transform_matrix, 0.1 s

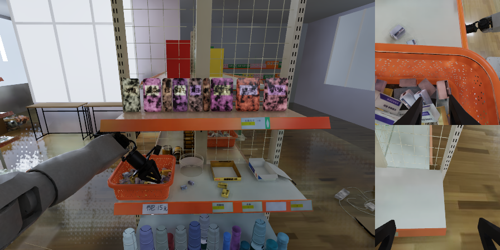R 607 -294 -440, 80 -10 -59, -1 -99 15, 89. L 783 179 73, -7 -70 -71, -99 0 10, 29. Base. Camera 142 61 517, 95 0 -31, 0 -100 0
right matrix: 0.593 -0.009 0.805 0.607 0.118 -0.988 -0.098 -0.294 0.796 0.154 -0.585 -0.440; gripper: 0.089
left matrix: 0.075 -0.994 -0.073 0.783 -0.711 -0.002 -0.704 0.179 0.700 0.105 -0.707 0.073; gripper: 0.029
base: 0.000 0.000 0.000

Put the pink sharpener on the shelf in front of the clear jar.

right matrix: 0.593 -0.009 0.805 0.607 0.118 -0.988 -0.098 -0.294 0.797 0.153 -0.585 -0.440
left matrix: 0.082 -0.994 -0.077 0.781 -0.710 -0.004 -0.704 0.177 0.699 0.113 -0.706 0.073
